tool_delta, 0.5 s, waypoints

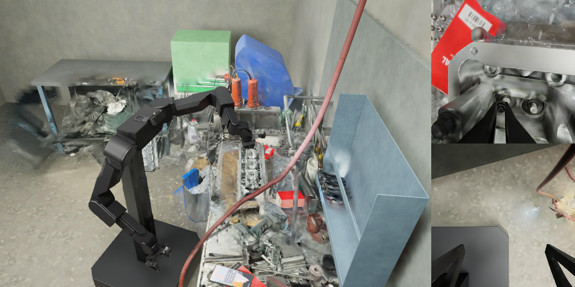R -289 1542 1097, 41 90 -17, -37 0 -93, 99. L 203 1093 1537, 28 94 18, 4 18 -98, 10. Base. Camera 1214, 0 56 83, 100 0 0

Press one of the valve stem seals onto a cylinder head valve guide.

R500500500 L498501500500500500495 B500500500
